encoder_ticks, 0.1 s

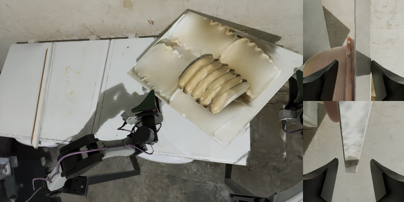R joints -33 131 51 83 -76 -89, 458 -512 186, 74 68 1, -3 1 100, 58. L joints -60 144 75 70 -73 -88, 398 10 167, 97 23 1, -1 0 100, 58. Camera 147 -196 928, 28 26 -93, 8 -97 -24
1670,3542,2627,2994,1187,1039,58,1363,3681,2905,2849,1213,1049,58

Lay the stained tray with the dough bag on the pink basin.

1645,3552,2636,2986,1135,1050,57,1333,3642,2859,2841,1166,1039,57
